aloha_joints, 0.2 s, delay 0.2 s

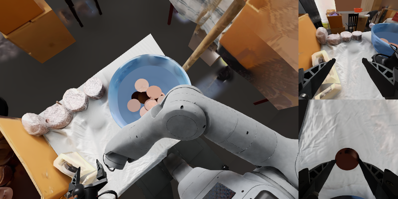R joints -172 112 132 -77 74 36 27, 305 140 13, 1 0 -100, 90 43 0, 71. L joints 119 -82 -125 -134 7 48 -55, 354 296 168, 77 -24 -59, -29 -96 1, 82. Camera 268 23 831, 20 -17 -97, -65 -76 0
[2.068, -1.434, -2.185, -2.338, 0.119, 0.843, -0.966, 1.00, -3.002, 1.948, 2.304, -1.338, 1.286, 0.637, 0.480, 0.86]

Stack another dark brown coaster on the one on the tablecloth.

[2.068, -1.434, -2.185, -2.338, 0.119, 0.843, -0.966, 1.00, -3.001, 1.948, 2.305, -1.341, 1.286, 0.639, 0.479, 1.00]
